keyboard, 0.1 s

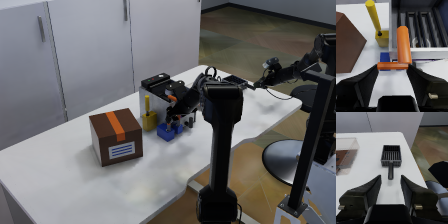R 414 687 1388, -53 57 63, 77 0 64, 44. L 31 664 1068, -39 81 43, 75 1 66, 66. Camera 762, 0 52 86, 100 0 0

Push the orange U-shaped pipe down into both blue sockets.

L> r1 s1 x11
